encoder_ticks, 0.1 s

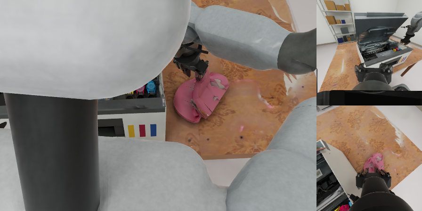R joints 17 58 -72 84 154 -1 72, 551 -151 105, 22 -14 -96, -45 -89 3, 30. L joints 116 -69 -72 -136 -25 32 32, 299 325 233, 79 -24 -56, -28 -96 2, 89. Camera -119 -109 1028, 52 5 -85, 9 -100 0
2246,2704,1226,3004,3800,2034,2862,30,3372,1257,1227,497,1768,2416,2415,89

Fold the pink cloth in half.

2241,2687,1231,3020,3797,2039,2833,30,3372,1257,1227,497,1768,2416,2415,89
